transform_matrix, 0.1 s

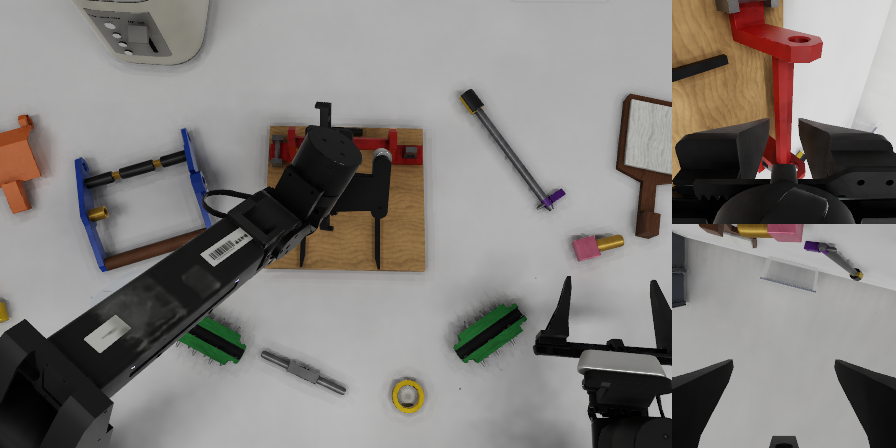R 244 -322 124, 99 -8 -8, 6 97 -23, 88. L 438 2 69, 68 -25 -69, 71 0 71, 26. Camera 160 5 759, 24 0 -97, 2 -100 0
right matrix: -0.101 0.063 0.993 0.244 -0.226 0.970 -0.085 -0.322 -0.969 -0.233 -0.084 0.124; gripper: 0.088
left matrix: 0.179 0.708 0.683 0.438 0.968 -0.003 -0.251 0.002 -0.176 0.707 -0.685 0.069; gripper: 0.026

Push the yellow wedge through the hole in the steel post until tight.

left matrix: 0.155 0.719 0.677 0.424 0.973 0.009 -0.231 0.014 -0.172 0.695 -0.698 0.100; gripper: 0.027
